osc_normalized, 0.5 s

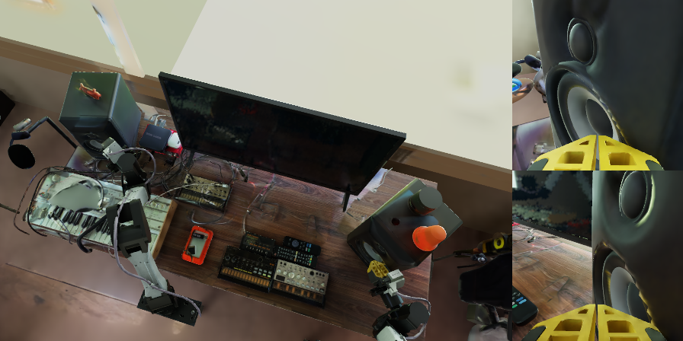R 308 -311 151, 80 59 -6, 59 -80 2, 0. L 442 700 151, 44 89 -8, 90 -44 5, 0. Camera 45 42 1258, 39 9 -92, 28 -96 2

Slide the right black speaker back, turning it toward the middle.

[0.019, -0.152, 0.015, -0.009, -0.009, 0.068, 1.00, 0.000, 0.000, 0.000, 0.000, 0.000, 0.000, 1.00]
